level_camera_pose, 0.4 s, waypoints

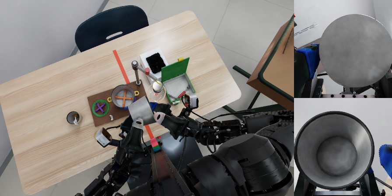R 20 436 52, -87 -33 37, -16 89 43, 92. L -29 433 35, 32 -37 87, 17 -88 -43, 74. Camera 770, 0 98 20, 100 0 0
R505609263413467537484589543092 L493608259532463587517412457074

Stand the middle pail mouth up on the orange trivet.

R503608264413466537484588544093 L493608259532463587517412457052
